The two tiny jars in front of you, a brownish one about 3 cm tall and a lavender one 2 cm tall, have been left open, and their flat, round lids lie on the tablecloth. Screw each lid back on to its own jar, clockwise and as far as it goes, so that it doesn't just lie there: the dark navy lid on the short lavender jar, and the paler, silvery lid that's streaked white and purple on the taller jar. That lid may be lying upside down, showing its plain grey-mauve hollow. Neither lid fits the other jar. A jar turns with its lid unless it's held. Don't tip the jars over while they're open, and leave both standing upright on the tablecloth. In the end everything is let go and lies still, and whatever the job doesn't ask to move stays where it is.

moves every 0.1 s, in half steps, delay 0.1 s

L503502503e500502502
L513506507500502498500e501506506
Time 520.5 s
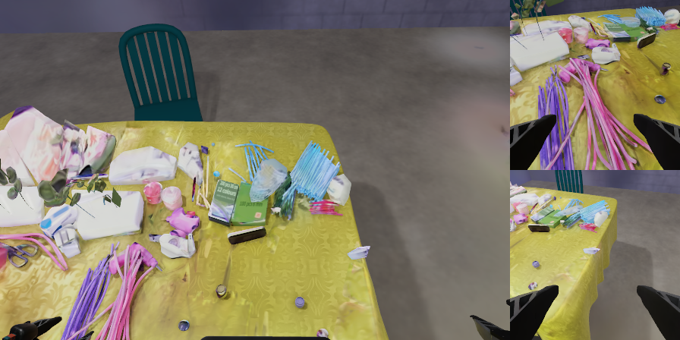C545 R599667318469559575593504536082e583667212 L398699325532558575592499462083e425675216

L527510517501506494500e503512513
L541516526504510491500e506516520
L556520534505512489500e507520524
L573522540505516487500e509526531
L589522548506520485500e511530540
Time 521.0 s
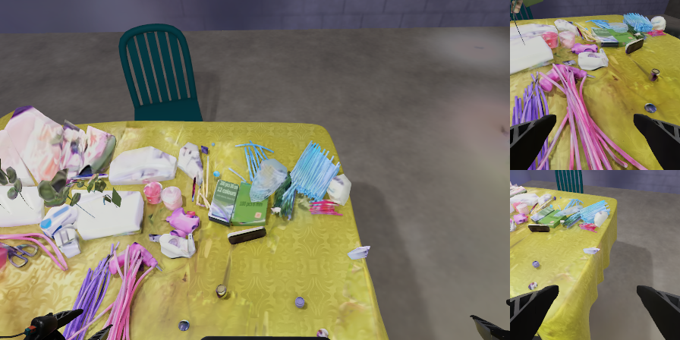C545 R599667318469559575593504536082e583667212 L410702332543553573588493453083e427679221

L602520553506522483500e512530546
L618514557508526483500e515532551
L632508556510532484500e515532557
L647500556510536484500e518532564
L660492553512538486500e518528570
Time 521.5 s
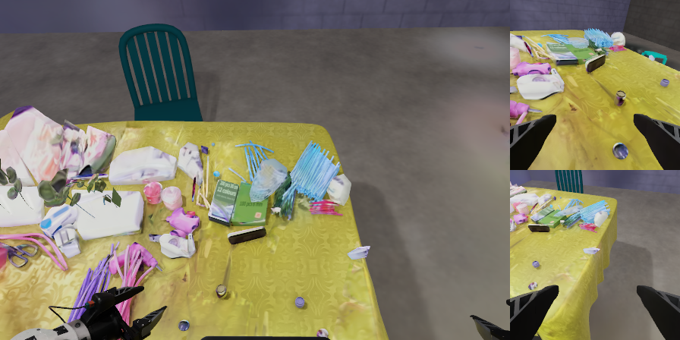C545 R599667318469559575593504536082e583667212 L446705348570539560569486429083e431687237

L672482547513542489500e520526573
L678474537514546491500e522522579
L684466524516548494500e524518582
L687462508517550496500e523512584
L687460493520554501500e524506588
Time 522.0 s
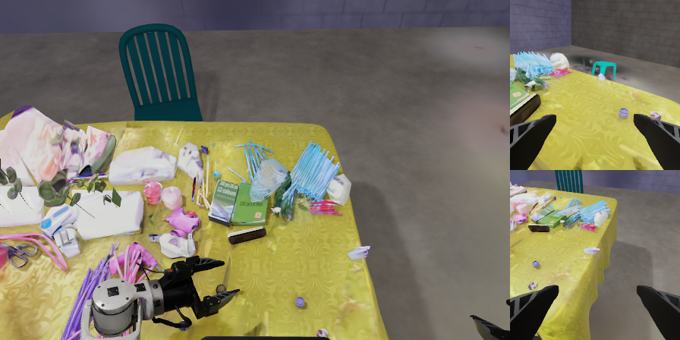C545 R599667318469559575593504536082e583667212 L488698354590528533536493407083e435691255

L678462477521556505500e524500590
L670464461524556510500e524494590
L659474448525556514500e524488588
L643484436528556519500e525482586
L624498429529554523500e523476584
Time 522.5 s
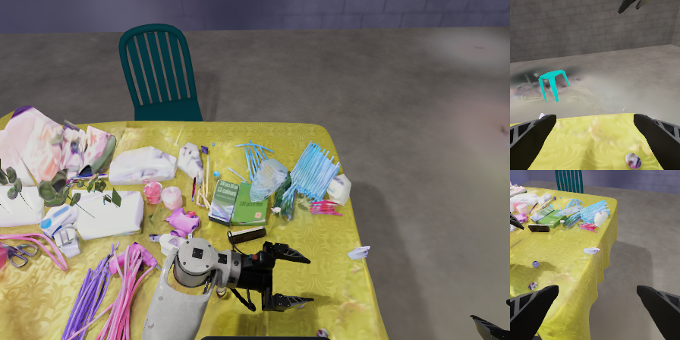C545 R599667318469559575593504536082e583667212 L531691343593536492485516402083e441689278

L602512426531552526500e522470581
L581528427532552530500e521466577
L560540432533548533500e521462575
L540550444533546535500e521458569
L519560455534544537500e520456564
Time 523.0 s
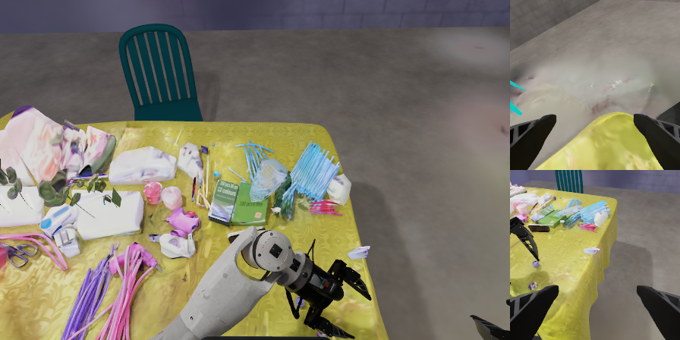C545 R599667318469559575593504536082e583667212 L551700324565569468435530431083e447680299

L503564470534538537500e517454558
L485566484534536537500e514454553
L474564498534532537500e515454547
L464560512532528537500e514454543
L458556521529526534500e513456538
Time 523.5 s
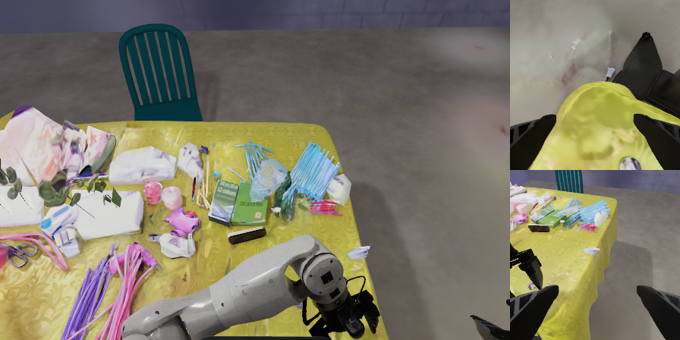C545 R599667318469559575593504536082e583667212 L545717322530593478410520462083e451668311

L456548530529522532500e511458531
L455540534526518531500e510462527
L459530535523516526500e509468523
L461524536520512521500e506472518
L466518529514510518500e505478514
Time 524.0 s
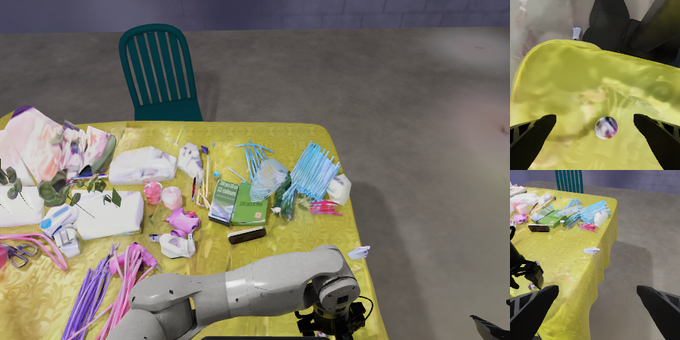C545 R599667318469559575593504536082e583667212 L535725329506600495403505478083e453661317

L476510523511506513500e506484510
L488504514506504508500e503490505
L497502505e501496502
hold
hold
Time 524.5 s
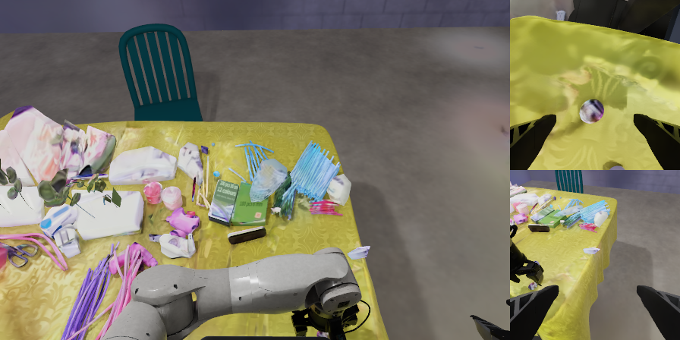C545 R599667318469559575593504536082e583667212 L532726332500600500402500481083e454656320

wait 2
L506498499502508499500e501488506
L516496500505528497500e507454524
L518494500505548497500e513416538
L501498502504552501500e515394539
L480502506501540504500e513400530
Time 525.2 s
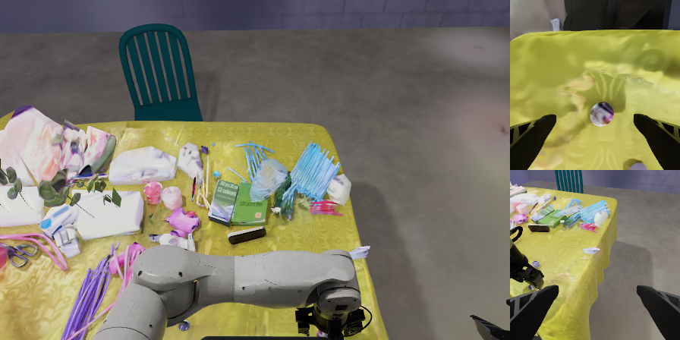C545 R599667318469559575593504536082e583667212 L535726332502600501400502510083e456646324

L478502507499524506500e508430516
L488500505500510502500e505470505
hold
hold
hold
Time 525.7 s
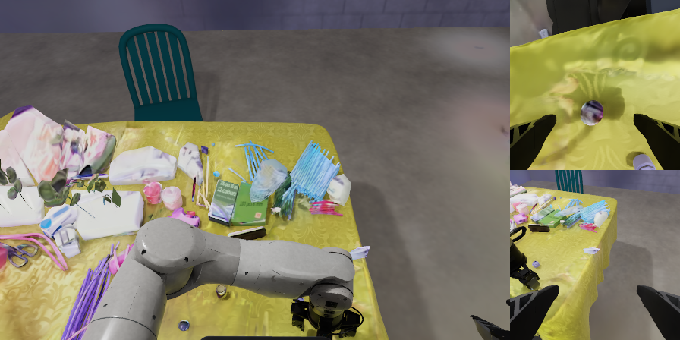C545 R599667318469559575593504536082e583667212 L532726332500600500402500520083e458635327

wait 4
L501512502e507506498
L507532504e516518494
L510538502e518522492
L506522499e514514495
L502506500
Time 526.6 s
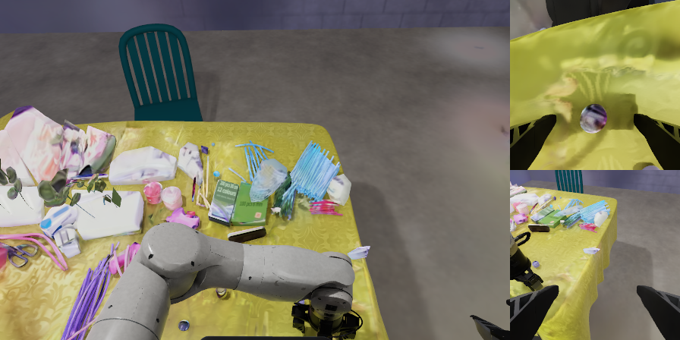C545 R599667318469559575593504536082e583667212 L533732333500600500402500520083e459637326

hold
hold
hold
L502500500500500500460
L502500500500500500460
L500500498500500500460
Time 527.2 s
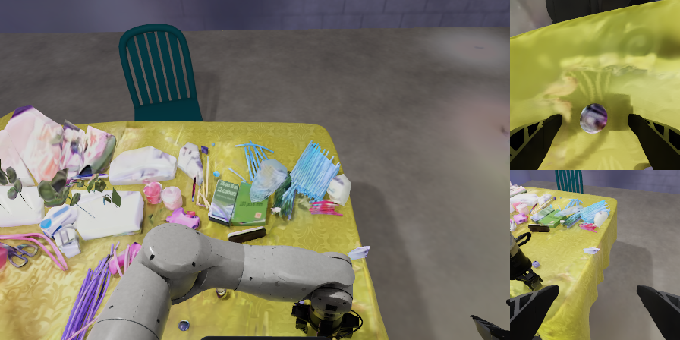C545 R599667318469559575593504536082e583667212 L533732333500600500402500520044e459637326

L500500498500500500460
L500500500500500500462
L500500500500500500474
L500500500500500500474
L500500500500500500474
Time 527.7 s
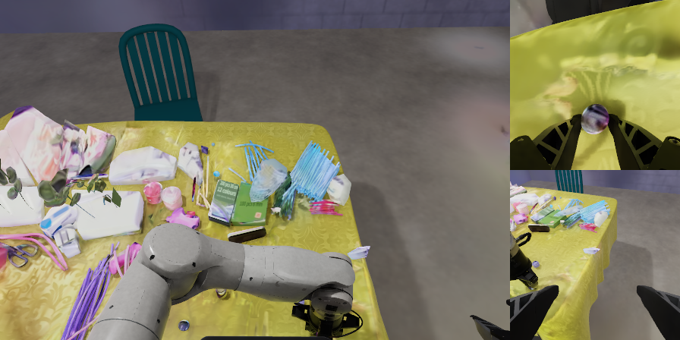C545 R599667318469559575593504536082e583667212 L533731333500600500402500520026e457635327

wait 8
L496470501
L491442504
L480430514
L467434517
L461436517
L463436516e464440506
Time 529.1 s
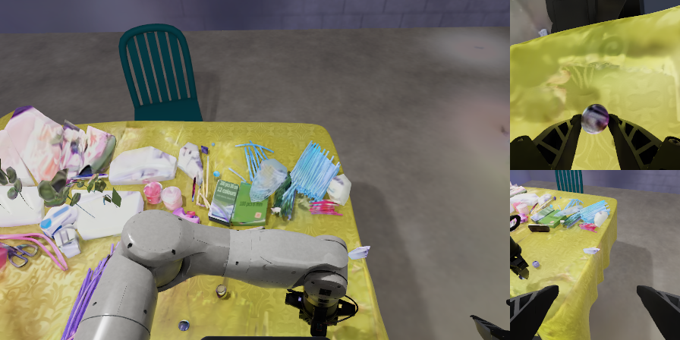C545 R599667318469559575593504536082e583667212 L526715336500600500402500520026e452628328

L479462509e483456502
L492488506
L496502499
hold
hold
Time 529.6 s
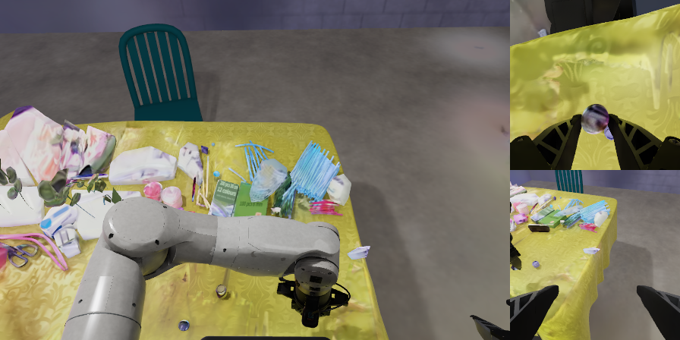C545 R599667318469559575593504536082e583667212 L525712337500600500402500520026e445620328

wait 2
L475502517501496502490e487488501
L410506557502486507490e449460498
L332504600504470509490e404430487
L285492609504458507490e377414471
L282480584502456500490e373414453
L321476550499460494490e394432446
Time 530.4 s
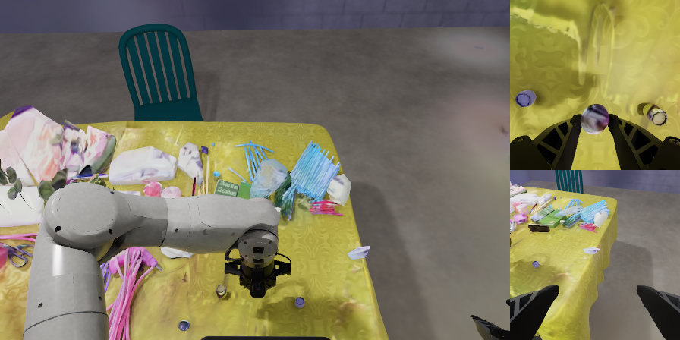C545 R599667318469559575593504536082e583667212 L484711357497600501400497493026e428609325

L392482523500472492490e434460459
L459490507499490496490e475484484
L494496501
hold
hold
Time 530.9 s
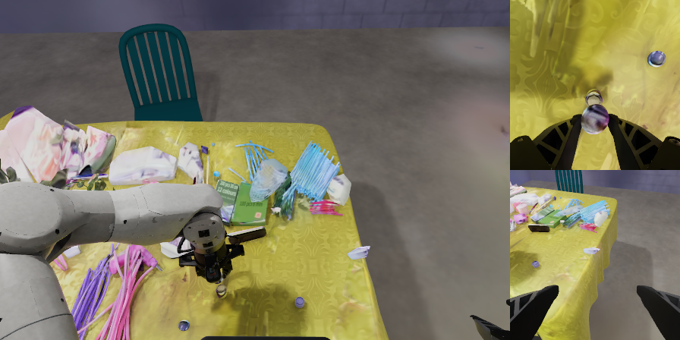C545 R599667318469559575593504536082e583667213 L470709359500600500402500481026e416601318

hold
R500502502e500502502
R498512508501500502500e497506505
R496524516503498505500e496512509
R494538525502498509500e494518515
R490550535503498511500e492524523
R481560543503496511500e488530526
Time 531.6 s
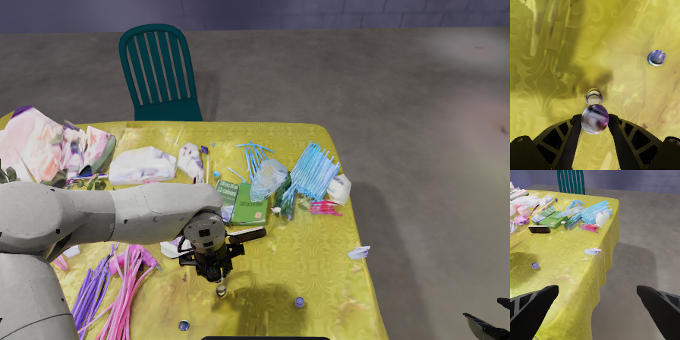C545 R598676324465555576592508537082e581671216 L470709360500600500402500481026e416601318

R469570552503494513500e486532532
R454578561505490515500e485536537
R437584565505488515500e481538543
R421586572505488515500e479538544
R399586577506484516500e478536550
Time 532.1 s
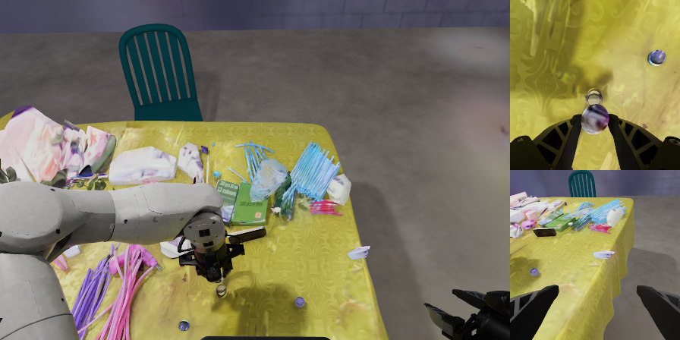C545 R583696340452547574587517546082e577679226 L470709360500600500402500481026e416601318

R378584578507480514500e475536554
R361578576505478512500e474534557
R345570572508476510500e473532559
R330560564508474508500e473528559
R320552556509472506500e473524561
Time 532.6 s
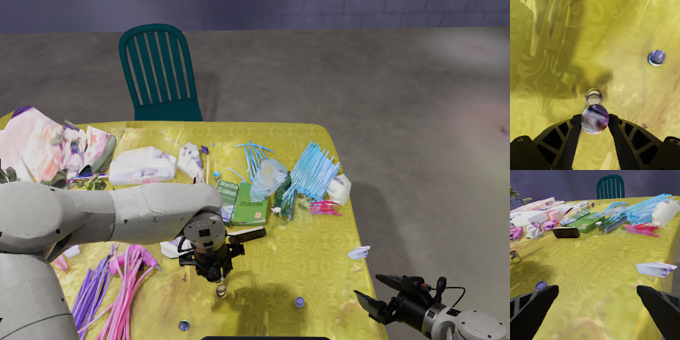C545 R550714357436539567576520562082e571686238 L470709360500600500402500481026e416601318

R315538544511470505500e473520561
R316530530512470503500e473516559
R319524518512470501500e474512557
R328518506513472499500e477510554
R343512495515472497500e478506550
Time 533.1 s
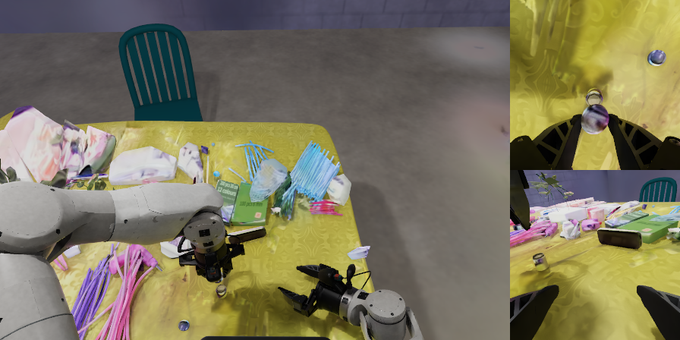C545 R505721364421531552558513580082e565691252 L470709360500600500402500481026e416601318

R359508487515474497500e481504545
R379506483513476497500e482502541
R398506480511480497500e485500536
R420504483509484498500e487500528
R442504484507488498500e491500520
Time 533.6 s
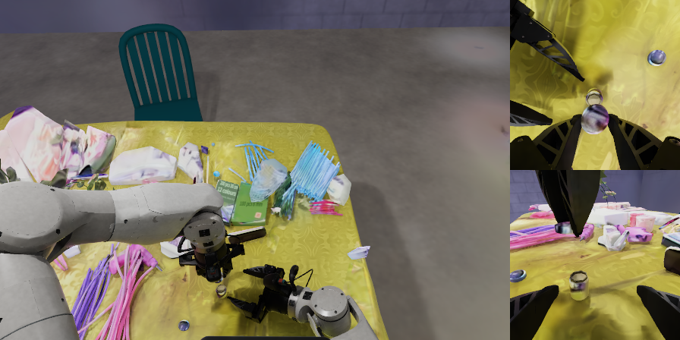C545 R476723360412528539542502591082e561691261 L470709360500600500402500481026e416601318

R467502492504492499500e495500513
R486502497e499500506
hold
hold
hold
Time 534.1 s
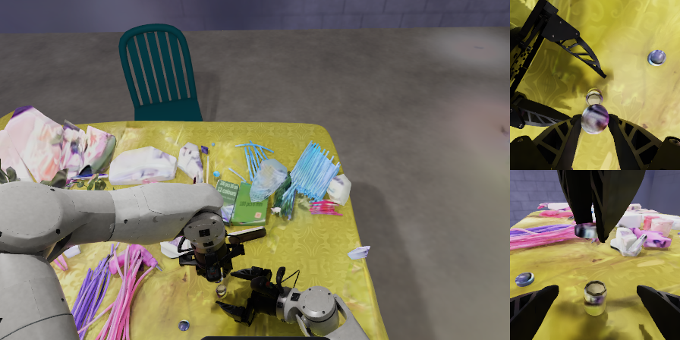C545 R472723359411527537538500592082e559691265 L470709360500600500402500481026e416601318

hold
R491510504e493500504
R475530510e477500517
R471534511e474500521
R484520506e487500511
R497506503
hold
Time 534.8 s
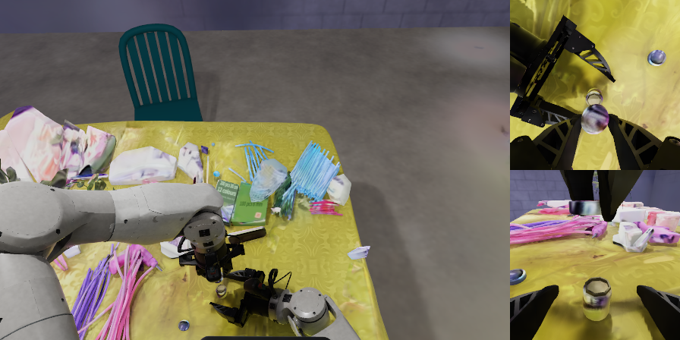C545 R468728360411527537538500592082e556691267 L470709360500600500402500481026e416601318

hold
hold
R500500502500502500460
R500500500500502500460
R500500498500500500460
R500500500500500500460
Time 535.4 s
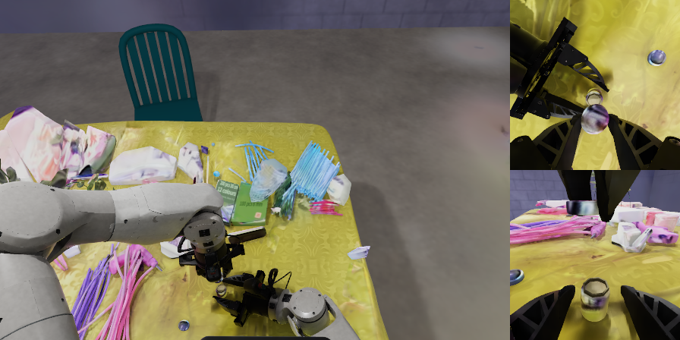C545 R468728361411527537539500592031e556691267 L470709360500600500402500481026e416601318

R500500500500500500462
R502500500500500500475
R502500500500500500475
R500500500500500500475
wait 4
R500500500500500500514
R500500500500500500509
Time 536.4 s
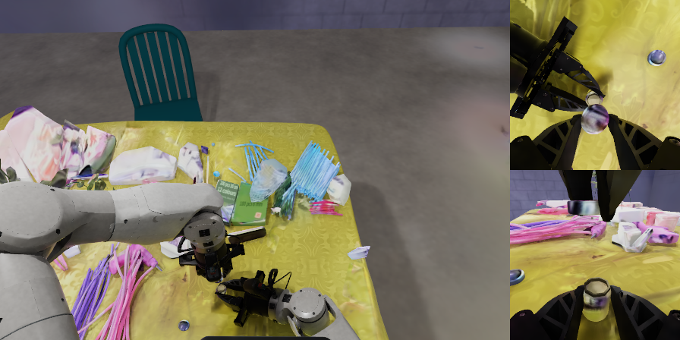C545 R468728361411527537539500592030e556691267 L470709360500600500402500481026e416601318

R500500500500500500507
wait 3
R502502500
R502504500
R502506499
R502506499
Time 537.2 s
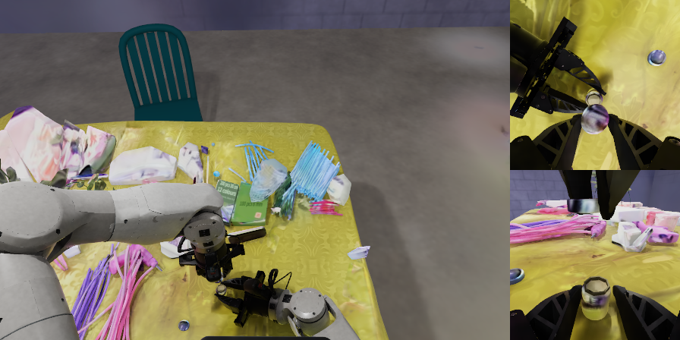C545 R468729361411527537539500592034e556691267 L470709360500600500402500481026e416601318

R502506499
R502506499
R502506499
R502506499
R502504499
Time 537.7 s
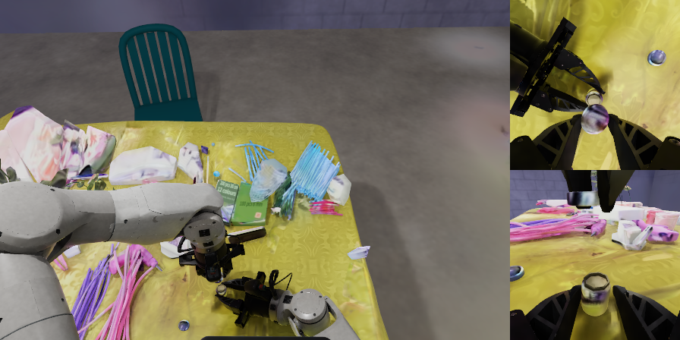C545 R469729361411527537539500592034e556691267 L470709360500600500402500481026e416601318

hold
hold
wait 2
R500502500498500500466
R500502500498500500466
R500500500500500500475
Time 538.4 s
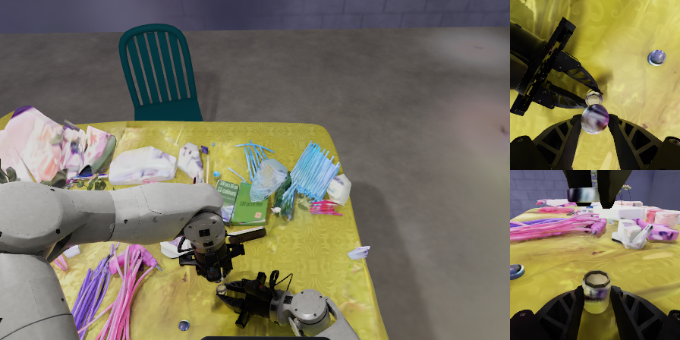C545 R469730360411527537539500592025e556691267 L470709360500600500402500481026e417603319

R500500500500500500475
R500500500500500500475
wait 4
L501530504e508516508
L504584509e523546524
L501600504e526556527
L498556500e513532513
L500512502
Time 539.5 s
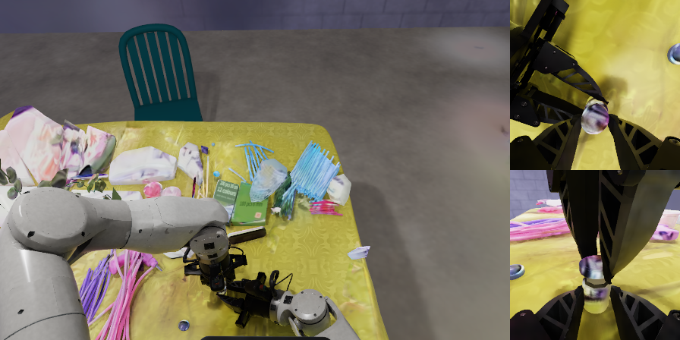C545 R469730360411527537539500592025e556691267 L471723361500600499402500481026e420609322

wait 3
L500502502
L500506500
L500508500
L500510500
L500508502
